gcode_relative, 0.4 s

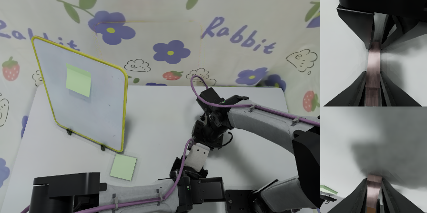R 180 -128 17, -27 32 -91, -39 -90 -20, 20. L 127 -102 31, 57 -22 -79, -39 -92 -3, 19. Camera 48 -5 710, 38 1 -93, 2 -100 -1

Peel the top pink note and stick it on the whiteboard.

T1 G91 G1 X-0.4 Y0.6 Z0.6 A0.0 B0.0 C0.0 S18.7
T2 G91 G1 X-8.8 Y3.8 Z24.4 A0.0 B0.0 C0.0 S18.2
